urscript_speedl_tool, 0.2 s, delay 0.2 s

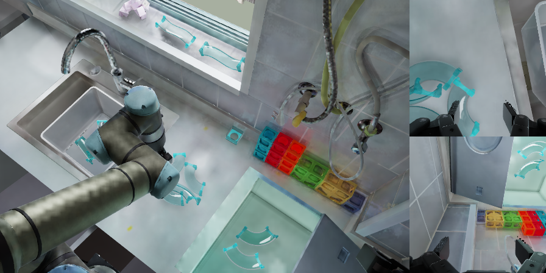R 316 527 40, 30 87 38, -82 3 57, 88. L -150 875 397, -1 100 0, -67 -1 74, 60. Camera 1156, 0 88 47, 100 0 0

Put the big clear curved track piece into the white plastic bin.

speedl(in_tool([0.000, 0.000, 0.000, 0.00, 0.00, 0.00]), a=5) # right
rq_move(0) # right
speedl(in_tool([-0.004, -0.008, 0.040, 0.03, 0.02, -0.04]), a=5) # left
rq_move(79) # left
